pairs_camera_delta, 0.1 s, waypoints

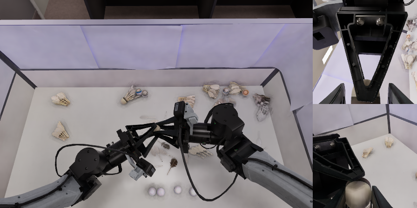R 6 73 572, -98 -6 21, 17 -76 62, 26. L -8 78 571, 85 -50 14, 23 60 76, 44. Camera 763, 0 -43 -90

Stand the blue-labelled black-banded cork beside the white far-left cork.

R: rotation rx=-0.2 ry=-0.2 rz=-0.4 grip=-6 | L: position x=-40 y=+17 z=-15 rotation rx=+0.2 ry=+0.3 rz=+0.0
